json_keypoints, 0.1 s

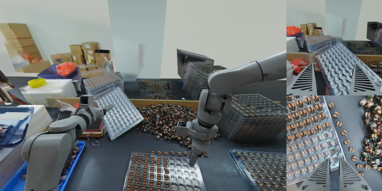R 202 -208 61, 0 0 -100, 90 -44 0, 29. L 447 268 203, 94 0 -34, 0 -100 0, 119. Base. Camera -119 25 600, 87 0 -50, 0 -100 1
{"right": {"points": [202.5, -207.4, 180.7, 180.3, -197.2, 60.7, 223.9, -218.5, 60.7]}, "left": {"points": [334.1, 267.6, 244.2, 447.0, 198.2, 203.4, 446.9, 336.9, 203.1]}, "base": [0.0, 0.0, 0.000]}

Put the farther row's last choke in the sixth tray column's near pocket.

{"right": {"points": [220.1, -221.3, 181.8, 198.3, -209.8, 61.8, 242.5, -233.4, 61.9]}, "left": {"points": [334.2, 267.4, 244.3, 447.0, 198.2, 203.3, 446.8, 336.9, 203.1]}, "base": [-0.2, 0.0, 0.000]}
